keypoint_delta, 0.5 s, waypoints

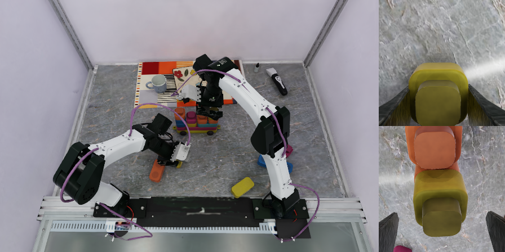R 75 796 519, -18 98 4, 3 -3 100, 74. L -79 910 348, 63 76 -17, -32 5 -94, 42. Camera 951, -3 87 49, 100 3 0

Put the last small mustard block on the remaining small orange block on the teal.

R644419460450492516485489521 L512375525526495554502488523
